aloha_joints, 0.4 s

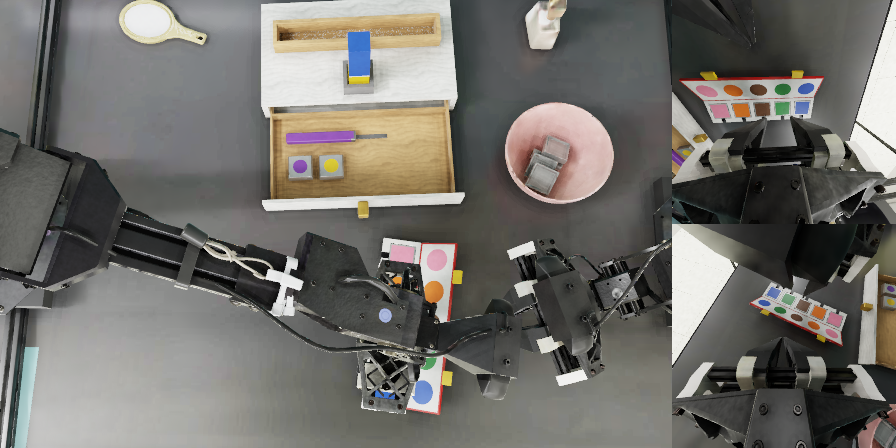R joints 19 -7 68 -1 -21 1, -105 -162 64, -24 72 -65, 95 33 1, 0. L joints -13 39 -21 -2 71 -6, -124 -41 53, -4 -1 -100, -99 11 4, 41. Camera -164 -9 804, 23 4 -97, 3 -100 -4
[-0.230, 0.685, -0.372, -0.034, 1.245, -0.104, 0.62, 0.330, -0.123, 1.188, -0.012, -0.360, 0.012, 0.00]

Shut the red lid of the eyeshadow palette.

[-0.235, 0.472, -0.150, -0.036, 1.210, -0.107, 0.64, 0.307, 0.151, 1.209, 0.005, -0.787, 0.009, 0.00]
